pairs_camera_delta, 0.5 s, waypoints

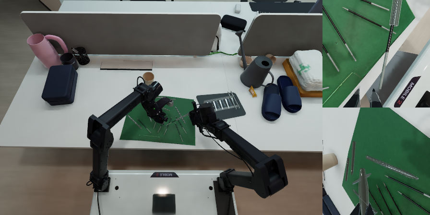R 154 36 949, -35 -20 91, 28 91 31, 8. L 2 75 909, 40 64 66, 58 38 -72, 13. Camera 958, 0 -49 -87

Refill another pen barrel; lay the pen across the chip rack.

R: position x=+89 y=-44 z=+24 rotation rx=-24.1 ry=-25.8 rz=+5.7 grip=-8 | L: position x=-68 y=+5 z=+37 rotation rx=+7.1 ry=-24.0 rz=-25.6 grip=+1
